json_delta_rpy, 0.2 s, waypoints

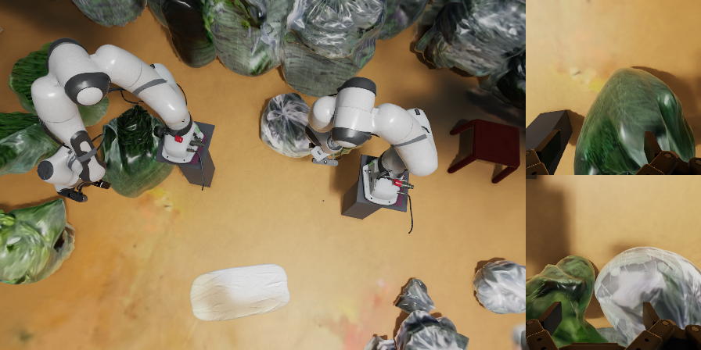R 130 -201 385, 34 3 -94, -9 100 0, 88. L -308 788 495, 20 -3 -98, 17 99 0, 88. Camera -595 -11 1901, 32 5 -95, 20 -98 2

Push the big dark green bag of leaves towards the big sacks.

{"right": {"position": {"x": -0.2, "y": -0.1, "z": 0.1}, "rotation": {"roll": 0.0, "pitch": 0.1, "yaw": 0.1}}, "left": {"position": {"x": -2.0, "y": 1.1, "z": -2.0}, "rotation": {"roll": 0.0, "pitch": 0.1, "yaw": -0.4}}}
